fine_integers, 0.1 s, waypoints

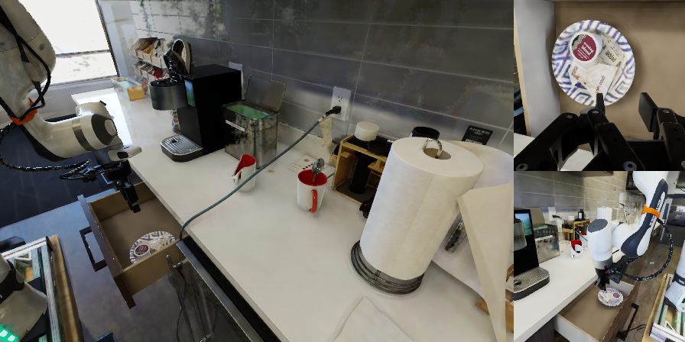R 324 175 186, 1 -34 -94, -4 94 -34, 40. Camera 244 -578 749, 53 65 -55, 77 -63 0
32436,17475,18577,-579,30871,-5446,4009

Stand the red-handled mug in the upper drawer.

33301,16386,21416,-627,30875,-5458,3970
